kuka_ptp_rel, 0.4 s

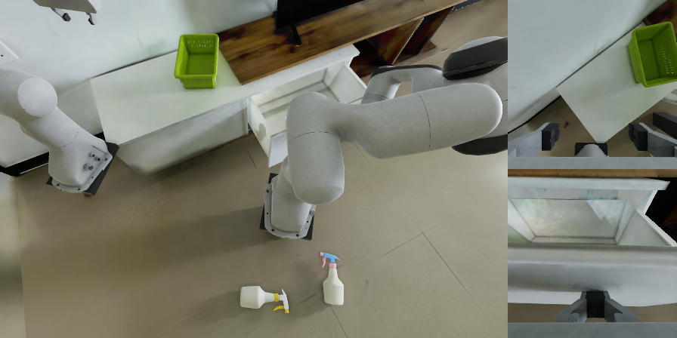R joints -78 65 42 -122 38 175 -88, 471 -619 359, 51 40 -76, 63 -78 1, 0. L joints 0 -39 -1 -159 -1 120 44, 330 378 751, 1 0 -100, 1 -100 0, 78. Camera -269 -311 1217, 40 9 -91, 20 -98 0

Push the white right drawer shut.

R: PTP_REL {A1 11.24, A2 2.97, A3 0.41, A4 7.36, A5 -0.13, A6 2.36, A7 6.96}
